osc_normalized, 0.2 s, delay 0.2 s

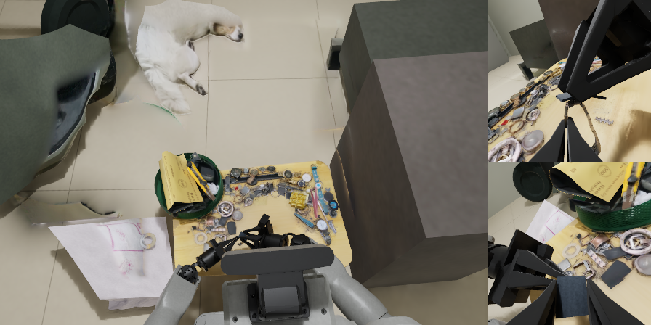R 412 40 124, 37 87 -33, 77 -49 -42, 28. L 412 71 96, 55 -83 -7, -81 -51 -31, 2. Camera 6 55 1504, 45 -2 -89, -8 -100 -1

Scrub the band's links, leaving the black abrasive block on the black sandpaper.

[0.015, 0.020, 0.012, 0.000, 0.000, 0.000, 1.00, 0.003, 0.003, 0.002, 0.000, 0.000, 0.000, 1.00]
